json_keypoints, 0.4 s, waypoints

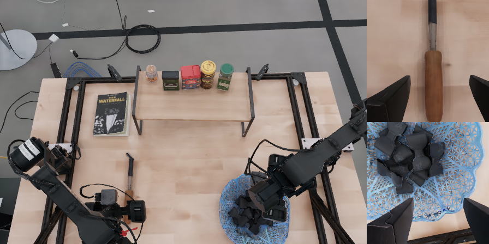R -137 -245 149, 0 -2 -100, 97 -25 0, 48. L -153 220 97, 52 -11 -85, -1 -99 12, 57. Camera -306 22 1033, 42 0 -91, -2 -100 0
{"right": {"points": [-137.2, -243.3, 269.2, -170.3, -236.6, 149.1, -104.4, -253.9, 149.4]}, "left": {"points": [-215.4, 232.4, 198.9, -153.3, 181.3, 101.7, -152.8, 258.2, 92.4]}}

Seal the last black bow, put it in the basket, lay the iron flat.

{"done": true}
